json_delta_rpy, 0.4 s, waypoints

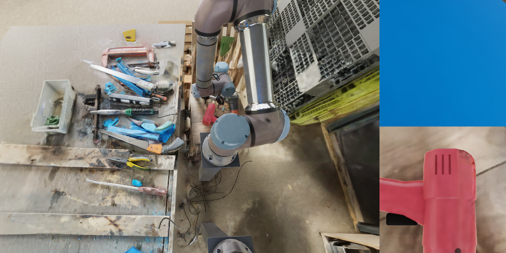R -40 -601 -220, 7 16 -99, 92 -39 0, 88. L 366 592 467, 84 3 -54, -3 100 1, 87. Camera 143 4 760, -2 -42 -91, -100 4 1

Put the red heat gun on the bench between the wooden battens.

{"right": {"position": {"x": 9.5, "y": 24.2, "z": -76.0}, "rotation": {"roll": 0.1, "pitch": 0.0, "yaw": 0.1}}}
